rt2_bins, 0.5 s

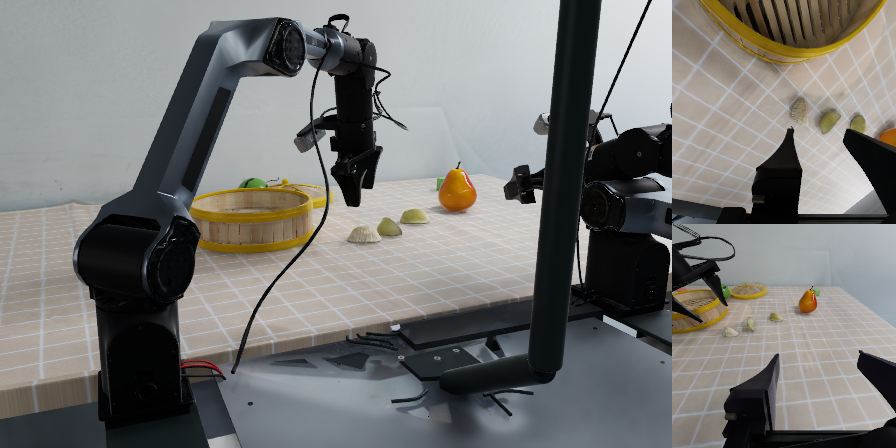R 171 -311 112, 92 -6 -39, -5 -100 5, 100. L 345 -87 92, 18 -16 -97, 69 -68 24, 64. Camera -547 330 293, 89 -37 -25, -39 -92 0

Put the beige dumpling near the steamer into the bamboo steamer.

0 128 128 128 128 128 128 0 129 125 108 126 142 148 91
